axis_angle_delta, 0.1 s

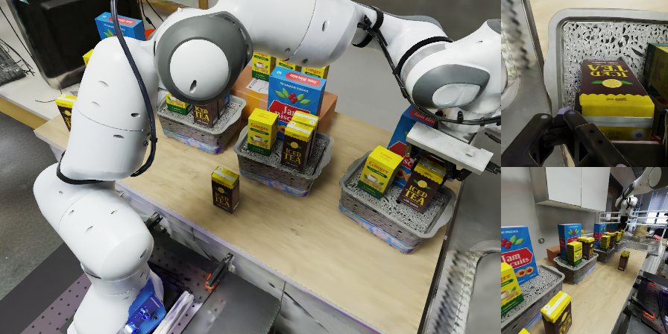R 504 -476 203, 5 -2 -100, 17 99 -1, 61. Camera -161 -398 790, 59 34 -73, 52 -85 2

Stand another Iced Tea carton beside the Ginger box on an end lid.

position: 0.4 -0.5 -0.4; rotation: -0.30 0.26 -0.92 1.0; gripper: 2.2
